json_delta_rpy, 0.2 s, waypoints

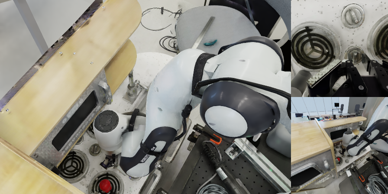R 568 117 46, 0 1 -100, 3 100 1, 27. Camera 306 308 1054, 28 -42 -86, -83 -56 0

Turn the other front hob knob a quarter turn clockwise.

{"arm": {"position": {"x": 7.0, "y": 1.3, "z": -9.1}, "rotation": {"roll": -0.7, "pitch": -0.2, "yaw": -1.9}}}
